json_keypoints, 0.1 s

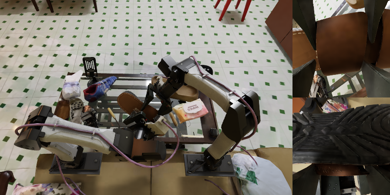R 154 -19 324, -36 65 -67, -29 -76 -59, 68. L 133 17 306, 93 -22 -29, -36 -67 -65, 72. Camera -177 0 948, 54 -1 -84, 1 -100 2
{"right": {"points": [196.4, -97.6, 404.2, 166.4, 14.1, 349.7, 141.1, -52.8, 298.0]}, "left": {"points": [21.2, 43.7, 341.0, 116.5, -13.2, 276.1, 149.6, 48.1, 336.4]}}

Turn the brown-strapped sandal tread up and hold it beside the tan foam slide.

{"right": {"points": [195.7, -96.7, 405.6, 159.1, 0.4, 340.9, 145.1, -34.9, 312.9]}, "left": {"points": [13.7, 47.6, 340.0, 106.9, -12.0, 274.4, 142.1, 49.0, 333.9]}}
